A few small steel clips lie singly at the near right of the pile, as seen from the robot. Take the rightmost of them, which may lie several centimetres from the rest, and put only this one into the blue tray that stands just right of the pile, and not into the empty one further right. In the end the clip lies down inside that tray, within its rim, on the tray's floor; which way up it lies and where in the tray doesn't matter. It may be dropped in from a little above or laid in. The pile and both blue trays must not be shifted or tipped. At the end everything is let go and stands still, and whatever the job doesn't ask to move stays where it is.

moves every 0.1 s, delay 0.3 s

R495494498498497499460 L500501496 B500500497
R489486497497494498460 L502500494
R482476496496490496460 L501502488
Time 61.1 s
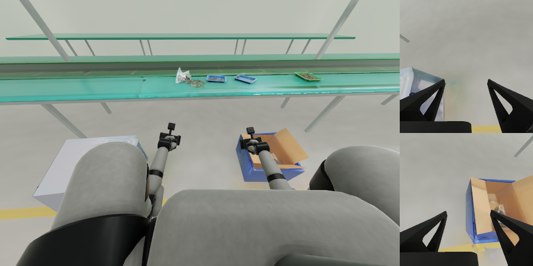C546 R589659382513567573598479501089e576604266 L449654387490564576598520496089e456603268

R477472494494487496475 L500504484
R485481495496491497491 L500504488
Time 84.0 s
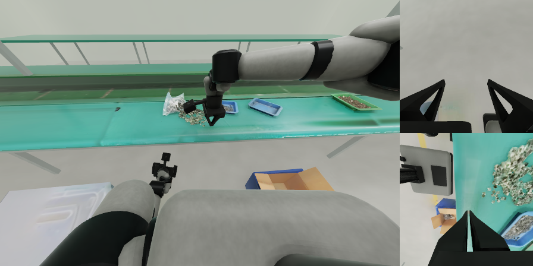C546 R513581340499600500484499599004e581510296 L449664337490564576598520496089e459607219

R522502536504502499497
R521502534504501499497
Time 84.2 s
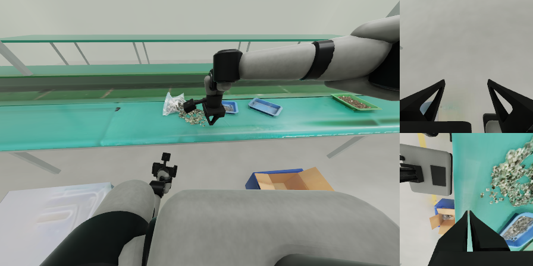C546 R515580346499600503484497599004e582510296 L449664337490564576598520496089e459607219

R516503524
R516504524502501500497
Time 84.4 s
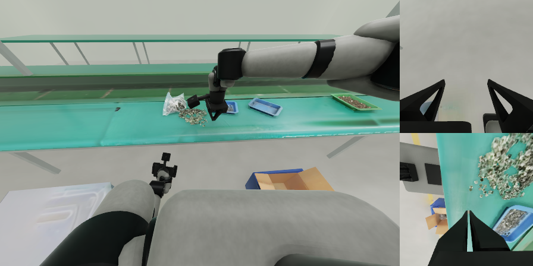C546 R517579351499600506485494599004e582510296 L449664337490564576598520496089e459607219

R517505529503501500497
R517504525503502499497
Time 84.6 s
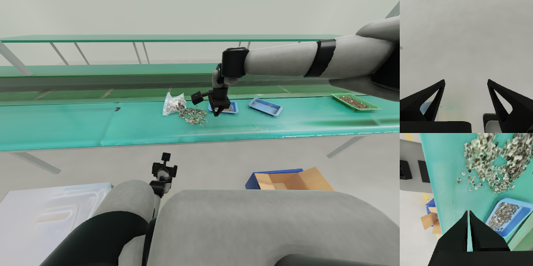C546 R521579358499600509484491598004e583510296 L449664337490564576598520496089e459607219

R517503525503501499497
R516503529504500500497
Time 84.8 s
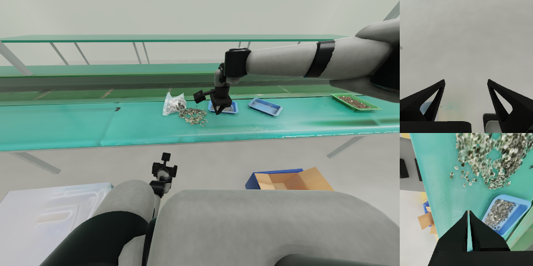C546 R523580362499599510484490598004e583511296 L449664337490564576598520496089e459607219

R515503526503502500497
R515505524502501499497
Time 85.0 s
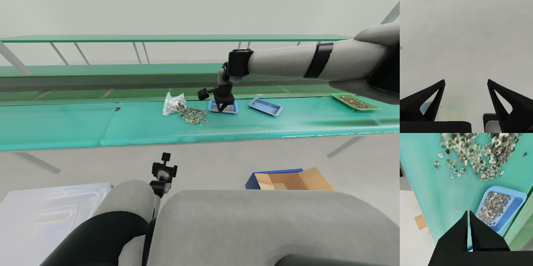C546 R525580366499599512484488598004e583512296 L449664337490564576598520496089e459607219

R515503529503500499497
R513503525
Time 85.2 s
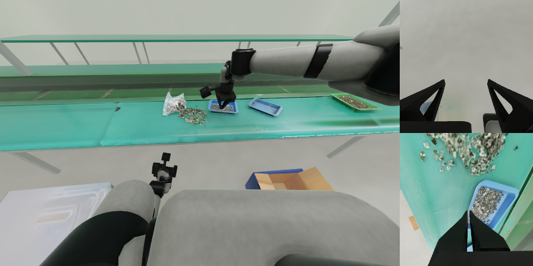C546 R529580372499599515486485598004e583513297 L449664337490564576598520496089e459607219

R512505522502501500497
R511505523503500500497
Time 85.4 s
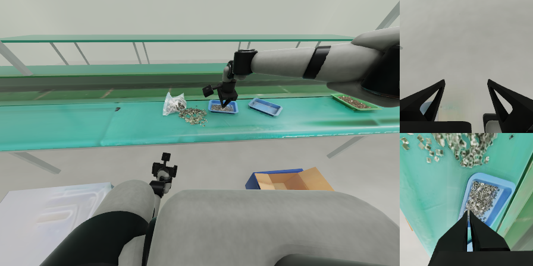C546 R533579379500598518486482597004e583514298 L449664337490564576598520496089e459607219

R513504524503500500497
R508504514
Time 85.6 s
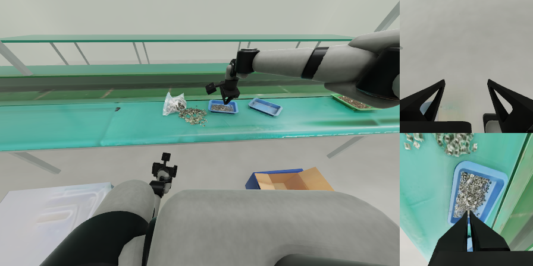C546 R534579382499598519486481597004e582515298 L449664337490564576598520496089e459607219

R504508510501500499497
R503511510502500499497
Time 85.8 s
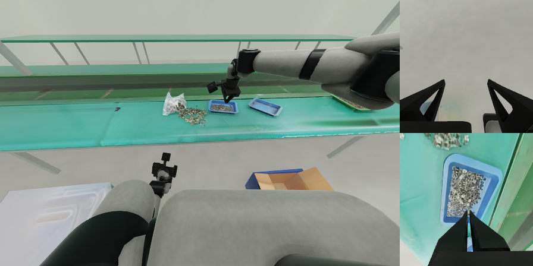C546 R537579386499598521486479597004e582516299 L449664337490564576598520496089e459607219

R505512511
R506511509
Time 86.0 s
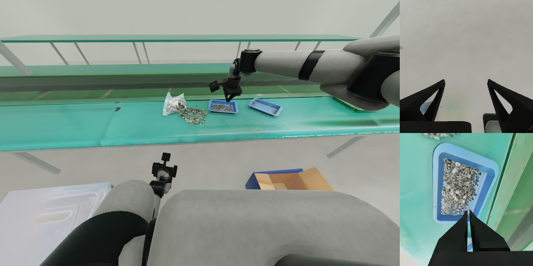C546 R538580388499598521485479597004e582517300 L449664337490564576598520496089e459607219

R504508508501501500497
R501508504
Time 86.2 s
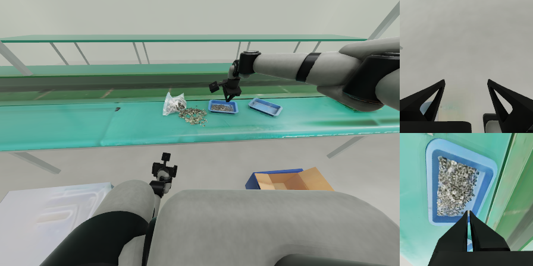C546 R539582390499597522486478596004e581518300 L449664337490564576598520496089e459607219

R500510502502500500497
R501511502
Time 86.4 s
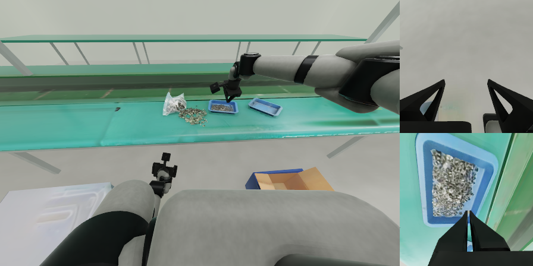C546 R540583391499597523486477596004e581519301 L449664337490564576598520496089e459607219

R503512501
R502509500
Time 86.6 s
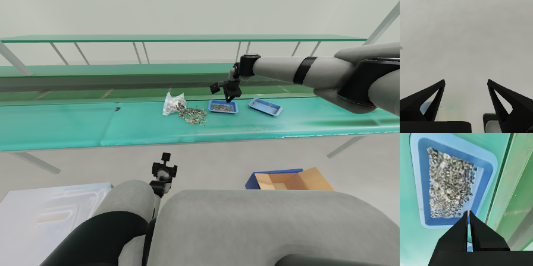C546 R540583392499597524486476596004e581520301 L449664337490564576598520496089e459607219

R502506500
R502505500
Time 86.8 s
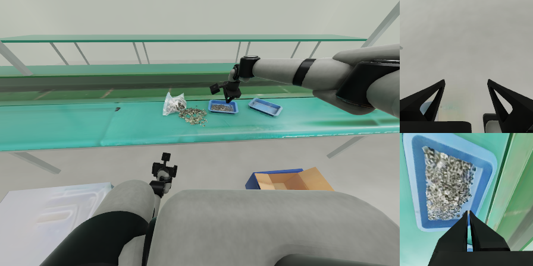C546 R540585392498597525486475596004e581520301 L449664337490564576598520496089e459607219

R501504500
R501504500
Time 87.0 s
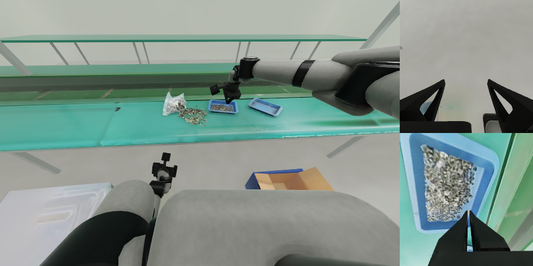C546 R540585392498597525486475596004e581521301 L449664337490564576598520496089e459607219

R501504500
R501504500
R502504499
R501502500
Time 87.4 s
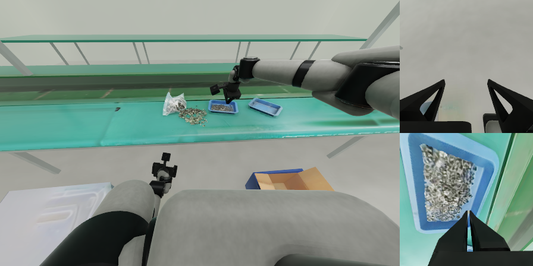C546 R540585392499597525486475596004e581521301 L449664337490564576598520496089e459607219

hold
hold
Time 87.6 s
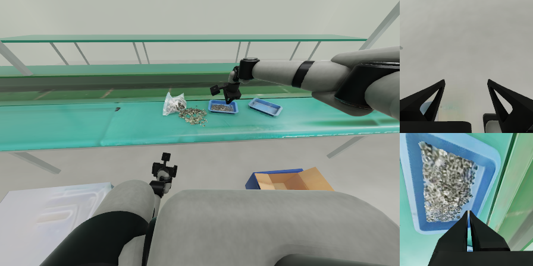C546 R540586392499597525487475596004e581521301 L449664337490564576598520496089e459607219

hold
R500500500500500500514
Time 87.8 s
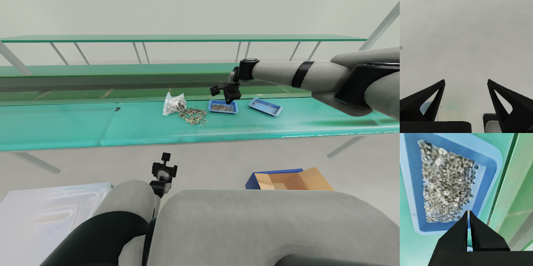C546 R540586392499597525487475596004e581521301 L449664337490564576598520496089e459607219

R500500500500500500511
R500500500500500500509
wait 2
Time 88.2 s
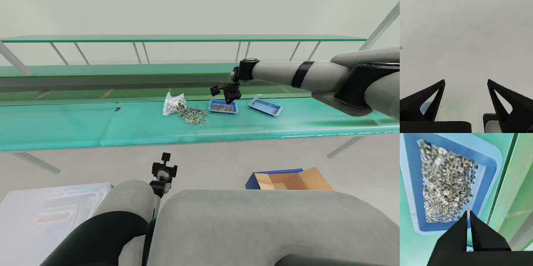C546 R540586392499597525487475596014e581521301 L449664337490564576598520496089e459607219

hold
R500493500
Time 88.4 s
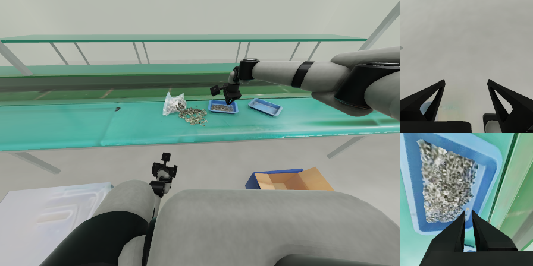C546 R540586392499597525487475596014e581521301 L449664337490564576598520496089e459607219

R500487500
R500478497
R500470495
R500470494
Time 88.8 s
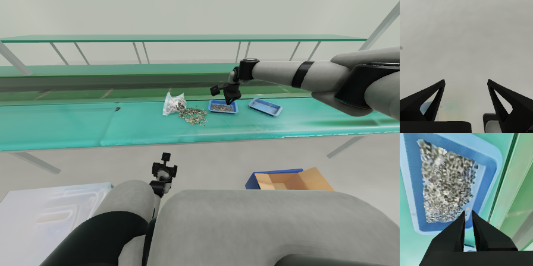C546 R540585392500597524486476596014e581520301 L449664337490564576598520496089e459607219

R501475495
R500483495
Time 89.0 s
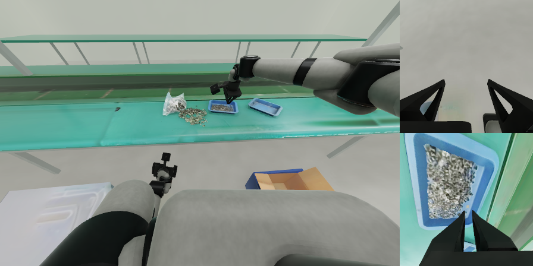C546 R540581391500597525486476596014e581518300 L449664337490564576598520496089e459607219

R500488496
R500492498
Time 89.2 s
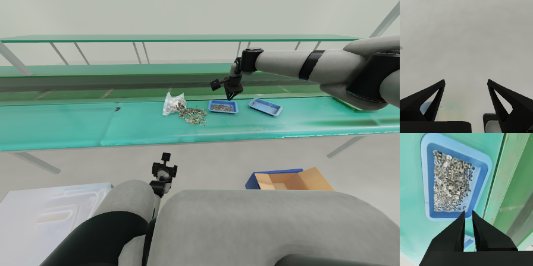C546 R540576390500597525486475596014e582516299 L449664337490564576598520496089e459607219

R500495499
R500496499
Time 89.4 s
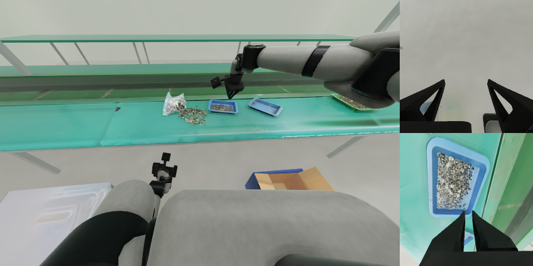C546 R540575389500597525486475596014e582515298 L449664337490564576598520496089e459607219

R500496499
R500496499
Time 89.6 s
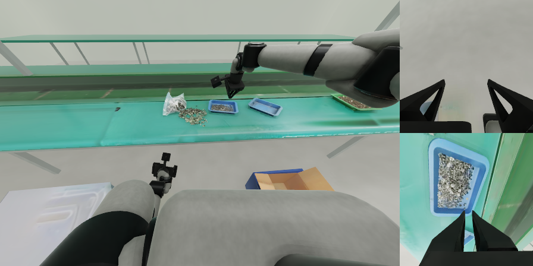C546 R540574389500597525486475596014e582514298 L449664337490564576598520496089e459607219

R500497500
hold
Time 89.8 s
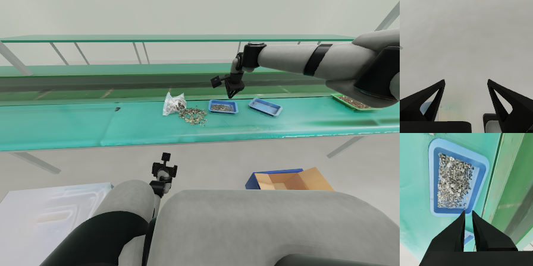C546 R540574389500597525486475596014e583514298 L449664337490564576598520496089e459607219

hold
hold
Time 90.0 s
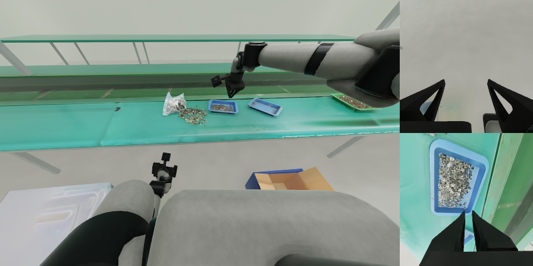C546 R540573389500597525486475596014e583514298 L449664337490564576598520496089e459607219

hold
hold
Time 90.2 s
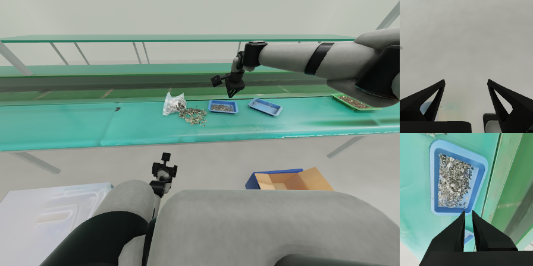C546 R540573389500597525486475596014e583514298 L449664337490564576598520496089e459607219

hold
hold
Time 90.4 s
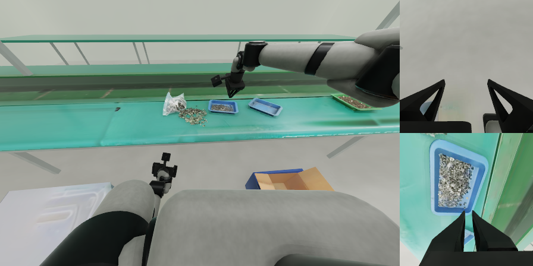C546 R540573389500597525486475596014e583514298 L449664337490564576598520496089e459607219

hold
hold
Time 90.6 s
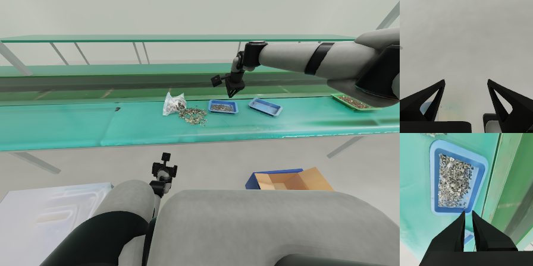C546 R540573389500597525486475596014e583514298 L449664337490564576598520496089e459607219

hold
hold
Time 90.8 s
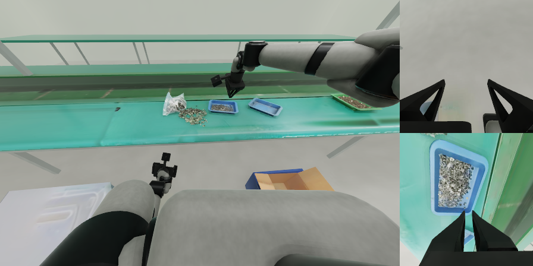C546 R540573389500597525486475596014e583514298 L449664337490564576598520496089e459607219

hold
hold
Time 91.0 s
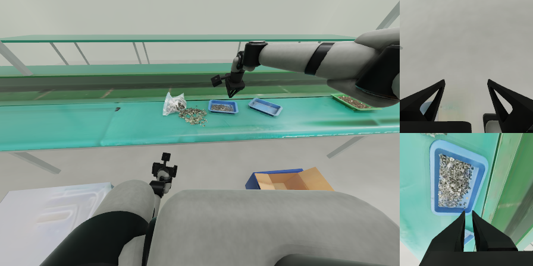C546 R540573389500597525486475596014e583514298 L449664337490564576598520496089e459607219

done
